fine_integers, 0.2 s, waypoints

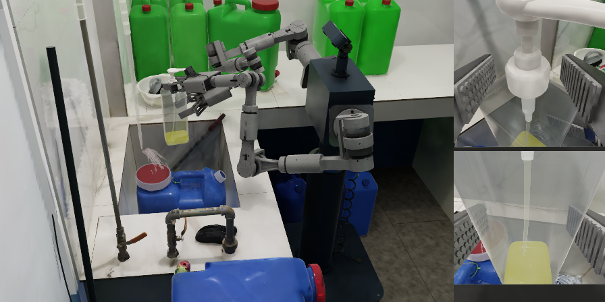R 543 -7 211, 91 15 -38, 17 -99 1, 68. L 562 -6 322, 70 -64 -31, -68 -74 0, 57. Camera 533 1560 1096, -9 -82 -56, -99 11 0
54276,-720,21058,-25253,-2200,-17000,6771,56156,-639,32247,20969,-8166,15157,5683

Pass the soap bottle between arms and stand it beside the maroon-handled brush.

54279,-527,21239,-25168,-2210,-17013,6278,55328,55,32659,20984,-8198,15172,5784
